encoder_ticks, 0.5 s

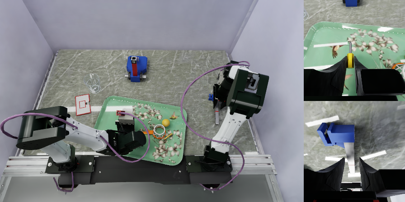R joints -19 112 73 -50 -1 -8, 301 -406 24, 2 1 -100, -17 -98 -2, 34. L joints -82 91 30 10 -70 -49, 194 55 73, 96 -6 -27, -6 -100 0, 15. Camera -197 -38 878, 53 -2 -85, -1 -100 1
1829,3324,2880,1480,2033,1957,34,1118,3087,2395,2163,1251,1486,15

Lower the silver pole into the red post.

1833,3333,2864,1502,2038,1960,34,1118,3087,2395,2163,1251,1486,0
